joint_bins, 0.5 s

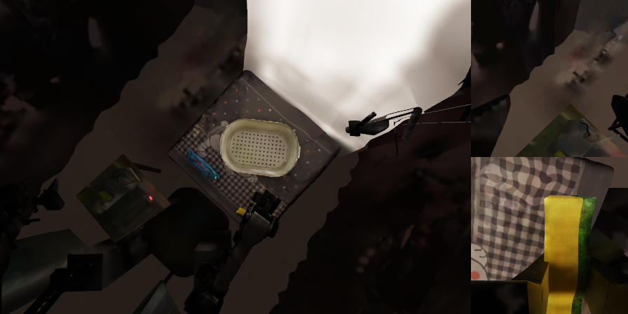R joints -37 88 69 -72 0 81, 209 -407 108, -1 0 -100, -88 47 1, 19. L joints 0 69 73 -44 1 1, 347 244 272, 76 -2 -65, -2 -100 0, 86. Camera 308 -357 1119, 12 0 -99, -3 -100 0

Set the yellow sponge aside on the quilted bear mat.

129 129 119 138 128 129 39 128 128 128 128 128 128 255
